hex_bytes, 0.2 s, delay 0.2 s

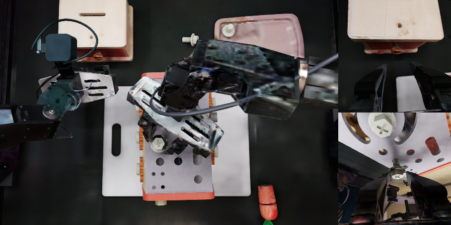R -23 498 6, -25 89 -39, 80 -3 -59, 31. L -174 620 173, 11 76 64, 99 -15 1, 42. Camera 698, -1 99 12, 100 1 0

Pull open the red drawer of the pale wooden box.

81B7FA81281A8037F5FFF7F87F98538008008004E7
